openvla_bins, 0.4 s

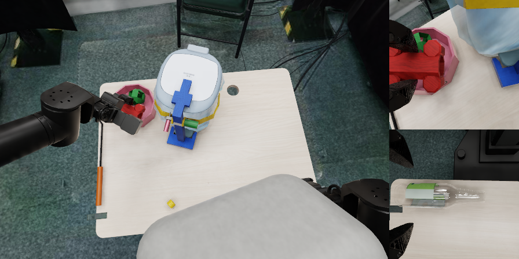R 330 237 769, 0 31 95, -13 -94 31, 92. L -244 -69 885, 13 -2 99, -48 87 8, 46. Camera 914, 0 -31 -95

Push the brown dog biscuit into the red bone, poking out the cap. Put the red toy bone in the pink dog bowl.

128 128 128 128 128 128 255 122 120 130 121 127 116 0
